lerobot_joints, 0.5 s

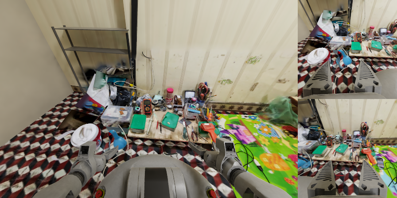R joints -107 1 9 -156 5 -45 6, 355 -260 291, 80 2 -60, 0 -100 -4, 119. L joints 108 1 -9 -155 -4 46 -6, 342 268 272, 77 -1 -63, -2 -100 -1, 119. Base. Camera 43 26 856, 78 0 -63, 0 -100 0
{"right_j1.pos": -107.0, "right_j2.pos": 1.1, "right_j3.pos": 9.0, "right_j4.pos": -155.6, "right_j5.pos": 5.3, "right_j6.pos": -45.4, "right_j7.pos": 6.3, "right_grip.pos": 99, "left_j1.pos": 107.5, "left_j2.pos": 0.9, "left_j3.pos": -9.1, "left_j4.pos": -154.5, "left_j5.pos": -3.8, "left_j6.pos": 46.3, "left_j7.pos": -6.0, "left_grip.pos": 99, "forward.pos": 0.0, "left.pos": 0.0, "turn_left.pos": 0.0}

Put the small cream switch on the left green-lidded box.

{"right_j1.pos": -107.0, "right_j2.pos": 1.1, "right_j3.pos": 9.0, "right_j4.pos": -155.6, "right_j5.pos": 5.3, "right_j6.pos": -45.4, "right_j7.pos": 6.3, "right_grip.pos": 99, "left_j1.pos": 107.5, "left_j2.pos": 0.9, "left_j3.pos": -9.1, "left_j4.pos": -154.5, "left_j5.pos": -3.8, "left_j6.pos": 46.3, "left_j7.pos": -6.0, "left_grip.pos": 99, "forward.pos": 23.8, "left.pos": -2.3, "turn_left.pos": 0.5}
